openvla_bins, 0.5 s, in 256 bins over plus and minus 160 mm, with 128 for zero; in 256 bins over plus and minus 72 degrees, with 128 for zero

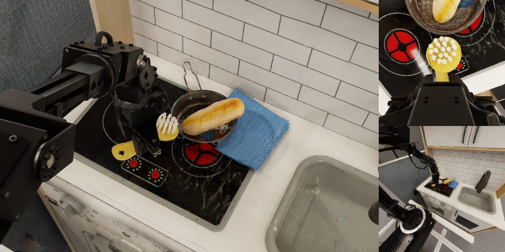R -68 18 638, 0 54 84, 58 68 -44, 23. Camera 598, 0 -56 -83

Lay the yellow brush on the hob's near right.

164 155 122 127 142 150 0
